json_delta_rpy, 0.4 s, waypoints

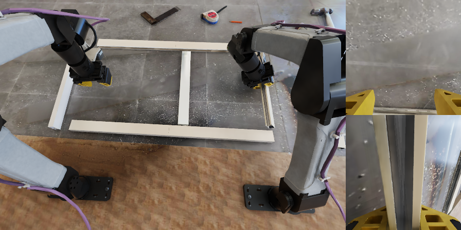R 399 -326 42, -6 -68 -73, -2 -73 69, 18. L 353 302 91, 3 0 -100, 7 -100 0, 55. Camera 51 1 566, 37 4 -93, 5 -100 -3

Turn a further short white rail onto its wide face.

{"right": {"position": {"x": 4.3, "y": -2.1, "z": 11.1}, "rotation": {"roll": -4.0, "pitch": -0.8, "yaw": 2.0}, "grip": 0.00}, "left": {"position": {"x": 6.1, "y": 71.3, "z": 14.9}, "rotation": {"roll": 0.4, "pitch": -3.8, "yaw": -1.5}, "grip": 0.58}}
